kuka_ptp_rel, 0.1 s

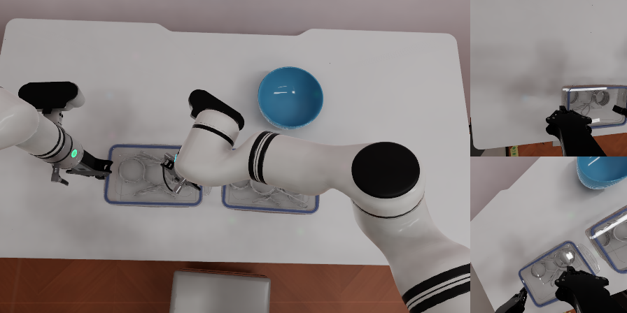R joints 83 118 25 47 84 -51 -83, 313 86 78, 5 23 -97, -50 -84 -22, 0. L joints -42 -84 -42 -68 -76 66 149, 316 250 67, -5 -11 -99, 1 -99 11, 0. Camera 160 -8 846, 25 -2 -97, 2 -100 3

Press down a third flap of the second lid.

R: PTP_REL {A1 0.00, A2 0.13, A3 0.01, A4 -0.21, A5 0.00, A6 0.02, A7 -0.11}
L: PTP_REL {A1 -0.07, A2 -0.12, A3 -0.05, A4 0.01, A5 0.10, A6 0.07, A7 -0.04}
